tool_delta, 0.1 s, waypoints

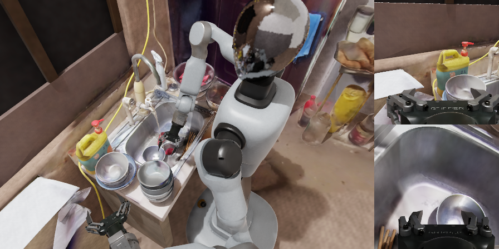R -130 1111 716, -40 77 -50, -91 -32 24, 71. L -296 797 317, -56 28 78, 81 1 58, 102. Camera 1039, -1 77 64, 100 1 0

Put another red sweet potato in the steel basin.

R504501490503499500501 L500500500500500500501
